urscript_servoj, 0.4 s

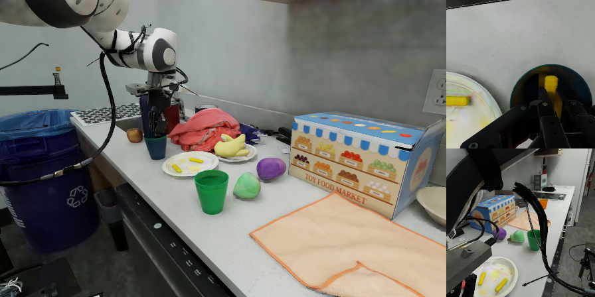R joints 24 37 13 -80 1 107 46, 543 410 69, -22 4 -97, 21 98 0, 12. Camera 163 -340 351, 63 68 -37, 73 -69 -2
servoj([0.4234, 0.6527, 0.2237, -1.3947, 0.0249, 1.8722, 0.8054])
rq_move(219)

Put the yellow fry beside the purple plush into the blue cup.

servoj([0.4231, 0.6443, 0.2215, -1.4363, 0.0151, 1.9149, 0.7972])
rq_move(255)
